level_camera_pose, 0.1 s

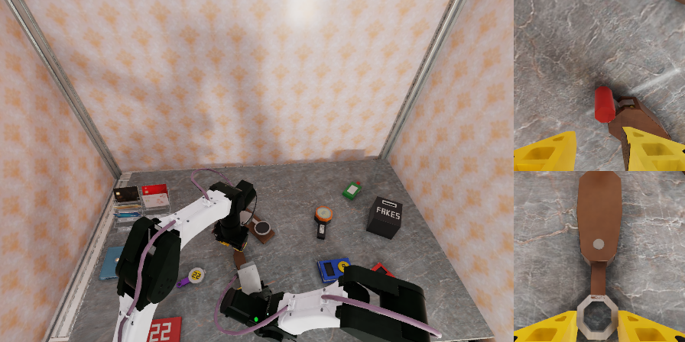R -32 786 272, -23 71 66, 94 -2 34, 26. L -84 748 394, -2 100 -3, 91 0 -42, 29. Camera 800, -1 72 69, 100 1 0
R492696318477571566594498534026 L479687348498600497591500458029

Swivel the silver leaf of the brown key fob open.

R492696318477571566594498534015 L481689350499600500590501456030
